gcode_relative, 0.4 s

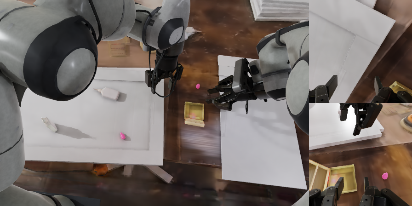R 473 -185 83, 12 70 -70, 99 -16 1, 41. L 482 0 77, -31 2 -95, 47 -86 -18, 69. Camera 2 11 865, 47 1 -88, 11 -99 4

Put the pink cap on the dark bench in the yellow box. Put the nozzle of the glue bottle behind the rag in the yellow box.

T1 G91 G1 X34.1 Y14.7 Z-1.1 A1.8 B-0.4 C0.5 S41.6
T2 G91 G1 X-1.4 Y51.3 Z3.8 A1.8 B-4.2 C10.0 S49.5
